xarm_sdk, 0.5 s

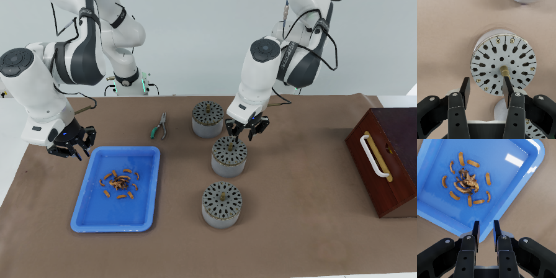R 596 -422 205, 0 2 -100, 50 -86 -2, 21. L 532 86 183, -1 -1 -100, 7 -100 1, 46. Camera 1037 -77 865, -59 5 -80, 5 100 3
right.set_servo_cartesian([595.8, -421.7, 205.4, -179.1, -0.2, 30.3])
right.set_gripper_position(206)
left.set_servo_cartesian([531.7, 86.0, 183.0, 179.5, 0.7, 4.0])
left.set_gripper_position(445)

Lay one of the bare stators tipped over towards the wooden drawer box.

right.set_servo_cartesian([598.8, -424.8, 202.3, -179.7, 0.2, 30.2])
right.set_gripper_position(201)
left.set_servo_cartesian([537.5, 84.3, 183.0, 180.0, 0.2, 4.6])
left.set_gripper_position(438)
